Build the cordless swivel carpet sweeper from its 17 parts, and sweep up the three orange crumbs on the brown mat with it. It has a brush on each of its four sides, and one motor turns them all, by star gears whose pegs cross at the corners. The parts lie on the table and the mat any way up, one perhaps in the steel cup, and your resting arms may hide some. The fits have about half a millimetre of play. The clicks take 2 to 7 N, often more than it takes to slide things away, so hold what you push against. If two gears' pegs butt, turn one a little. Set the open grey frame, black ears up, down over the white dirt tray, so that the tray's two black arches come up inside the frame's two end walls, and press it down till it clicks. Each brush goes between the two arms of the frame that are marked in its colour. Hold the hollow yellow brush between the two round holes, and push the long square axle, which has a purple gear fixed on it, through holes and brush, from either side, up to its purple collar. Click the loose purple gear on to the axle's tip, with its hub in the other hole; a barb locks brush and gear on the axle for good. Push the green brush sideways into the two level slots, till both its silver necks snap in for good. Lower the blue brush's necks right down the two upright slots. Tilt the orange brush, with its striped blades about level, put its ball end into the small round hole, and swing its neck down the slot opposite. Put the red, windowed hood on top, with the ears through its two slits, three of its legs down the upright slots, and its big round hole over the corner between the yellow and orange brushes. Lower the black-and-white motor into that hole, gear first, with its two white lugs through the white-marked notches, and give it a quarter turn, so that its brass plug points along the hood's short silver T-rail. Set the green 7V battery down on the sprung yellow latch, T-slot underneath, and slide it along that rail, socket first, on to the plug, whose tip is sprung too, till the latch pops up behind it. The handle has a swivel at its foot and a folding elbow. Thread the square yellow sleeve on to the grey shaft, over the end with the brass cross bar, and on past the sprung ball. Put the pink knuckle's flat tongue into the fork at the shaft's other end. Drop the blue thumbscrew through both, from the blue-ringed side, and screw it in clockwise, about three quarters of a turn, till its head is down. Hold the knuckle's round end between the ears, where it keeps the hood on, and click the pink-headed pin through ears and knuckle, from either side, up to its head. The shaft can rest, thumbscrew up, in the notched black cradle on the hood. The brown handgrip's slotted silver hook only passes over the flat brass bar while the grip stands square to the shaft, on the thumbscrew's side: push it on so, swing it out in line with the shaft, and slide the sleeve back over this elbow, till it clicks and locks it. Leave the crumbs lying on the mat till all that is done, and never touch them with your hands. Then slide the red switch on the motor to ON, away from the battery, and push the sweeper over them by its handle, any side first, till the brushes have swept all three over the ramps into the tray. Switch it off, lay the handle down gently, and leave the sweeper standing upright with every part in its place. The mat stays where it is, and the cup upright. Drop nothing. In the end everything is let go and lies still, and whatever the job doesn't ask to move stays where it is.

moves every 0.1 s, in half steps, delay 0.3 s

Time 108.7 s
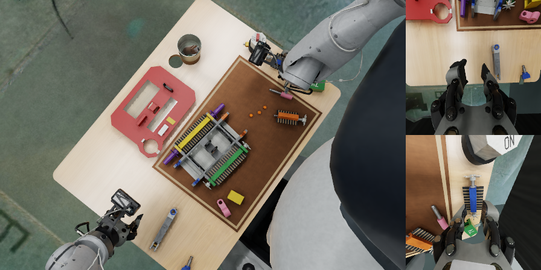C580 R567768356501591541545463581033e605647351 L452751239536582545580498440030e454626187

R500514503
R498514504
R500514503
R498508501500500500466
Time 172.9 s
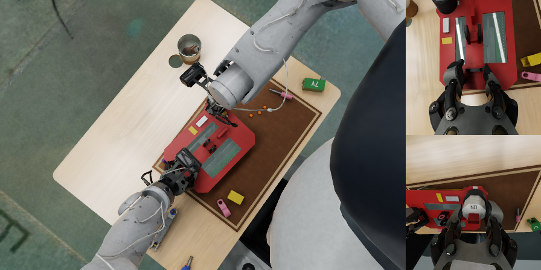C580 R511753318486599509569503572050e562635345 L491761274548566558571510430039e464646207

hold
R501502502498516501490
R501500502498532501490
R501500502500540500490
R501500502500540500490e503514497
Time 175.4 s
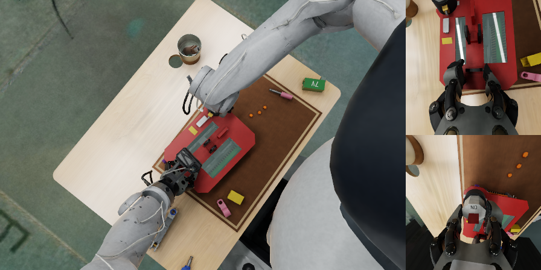C580 R512753318507598516581503442050e564648341 L492761274548566558571510430039e463646207

hold
hold
R500500500500500503514
R500500500500500503513
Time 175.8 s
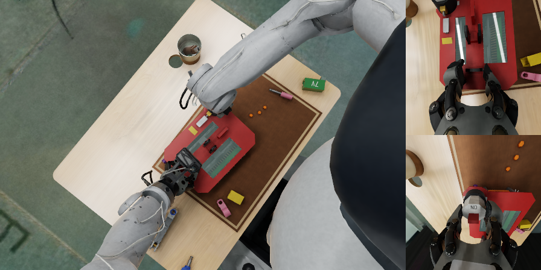C580 R512753318509598515573503432050e565649340 L492761274548566558571510430039e463646207

R500500500500500500511
hold
hold
hold
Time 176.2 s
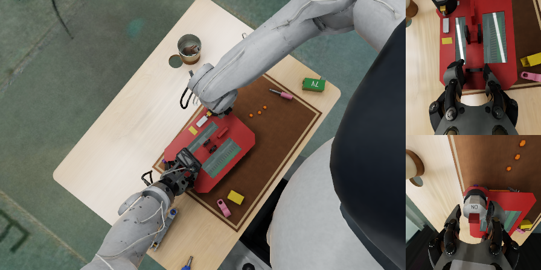C580 R512753318508599515573504431060e565649341 L492761274548566558571510430039e463646207

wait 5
R500472500
R500442500
R501438507500494500500
R509450511500488500500
R527478514500478500489
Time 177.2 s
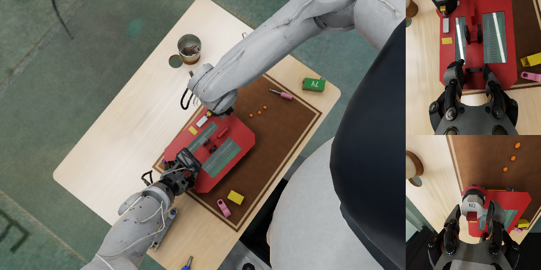C580 R513750317510598515573503432061e566648342 L492761274548566558571510430039e463646207

R539498517500468500489e525470524
R554510518499464498492e529472523
R553512521499462498500
R555514520497464497500
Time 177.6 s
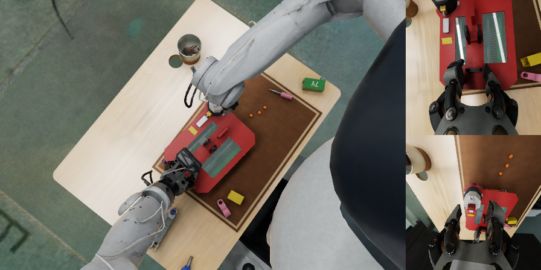C580 R516742318508599515581502442055e569643346 L492761274548566558571510430039e463646207

R555514520497464497500
R553514521499464498500
R555516520499464498500
R555516517497462497500
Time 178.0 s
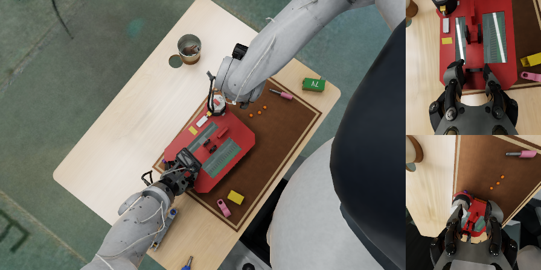C580 R526745321505599515594501467050e576639350 L492761274548566558571510430039e463646207

R557514516497464497500
R555514517499464498500
R556516519499464498500
R556516519497464497500
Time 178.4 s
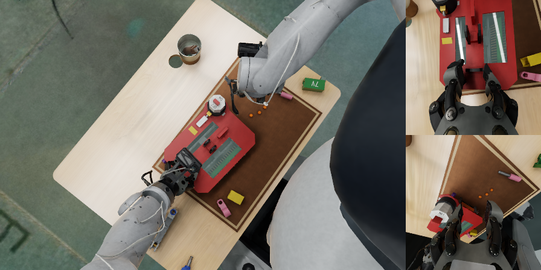C580 R537749325501599514600499495050e583637353 L492761274548566558571510430039e463646207

R556514519497464497500
R555514517497464497500
R557514516497462497500e508474507
R555514517499462498500e502474506
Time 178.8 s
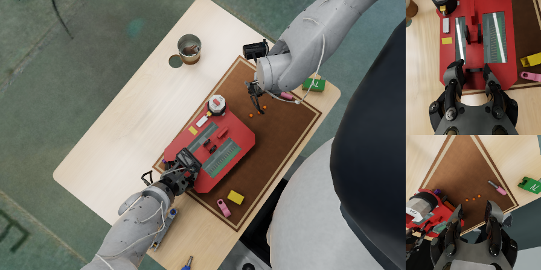C580 R547752328498599513597499523050e589634355 L492761274548566558571510430039e463646207

R552514520500462497500
R554514518497464497500
R552514517497464497500
R555514520500462497500
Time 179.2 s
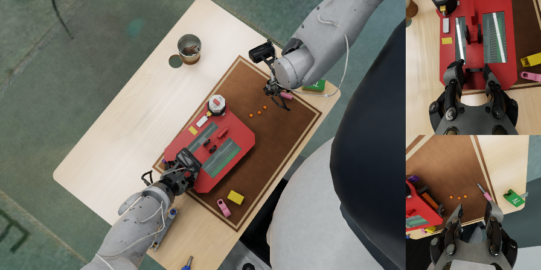C580 R558755331496599510587498549050e591629356 L492761274548566558571510430039e463646207

R554516518499462498500
R554516518497462497500
R554514518497462497500
R554514518499462498500
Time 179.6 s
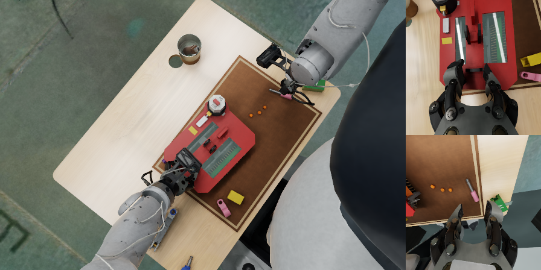C580 R568759334495600507570498572050e591627356 L492761274548566558571510430039e463646207

R556516519500462497500
R533510512500478497500
R530508509499482498500
R532510508497476500500
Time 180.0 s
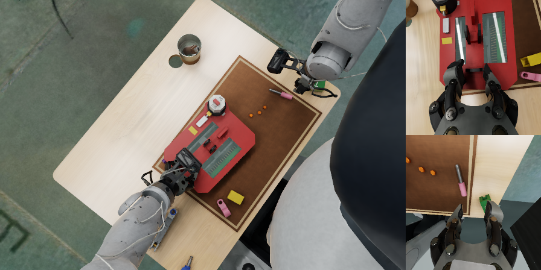C580 R578762337494600504547499588050e589625356 L492761274548566558571510430039e463646207

R539510510499476496500
R522506505500488497500
R515506503499490498500
R518506503499488498500
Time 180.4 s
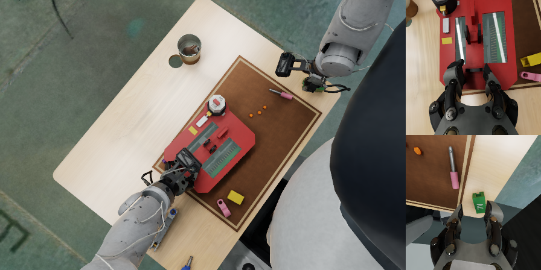C580 R584764339494600503532499595050e587626356 L492761274548566558571510430039e463646207

R519506505499488498500
R518504503499490498500
R517504505500490500500
R515504503500490500500
